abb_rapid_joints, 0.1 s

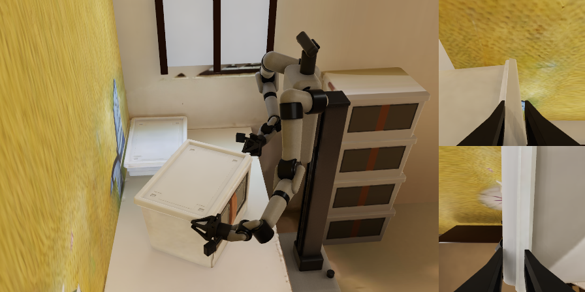R joints -15 58 -96 -127 104 -40 -30, 240 49 279, 70 71 0, 0 0 -100, 20. L joints -8 29 48 -59 72 78 -38, 481 466 279, 91 -41 -1, 0 0 100, 19. Camera 504 1585 1381, -8 -82 -56, -100 10 0
T_ROB_R: MoveAbsJ [-14.5,58.3,-96.2,-127.4,104.3,-40.1,-29.7], vmax, fine, tool0;
T_ROB_R: g_MoveTo 19.8;
T_ROB_L: MoveAbsJ [-8.4,28.9,48.3,-58.7,72.3,77.7,-37.7], vmax, fine, tool0;
T_ROB_L: g_MoveTo 18.7;

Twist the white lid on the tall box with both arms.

T_ROB_R: MoveAbsJ [-14.9,58.5,-96.1,-127.4,104.3,-40.0,-29.3], vmax, fine, tool0;
T_ROB_R: g_MoveTo 0.0;
T_ROB_L: MoveAbsJ [-8.1,28.8,48.2,-59.0,72.2,78.0,-37.7], vmax, fine, tool0;
T_ROB_L: g_MoveTo 0.0;
